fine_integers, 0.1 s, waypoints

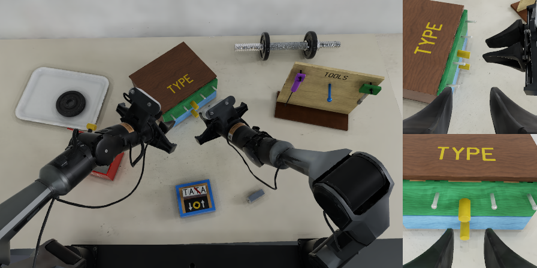R 377 -37 107, 68 50 -53, 60 -80 1, 28. L 314 75 203, 56 -49 -67, -66 -75 0, 36. Camera -1 -4 865, 38 -2 -92, -3 -100 1
37709,-3725,10662,-23898,-7988,-13254,2763,31393,7456,20266,24662,-9267,10953,3566

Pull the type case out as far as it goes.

38118,-2319,10517,-23705,-8099,-13195,2846,31420,7444,20315,24621,-9270,11010,3538
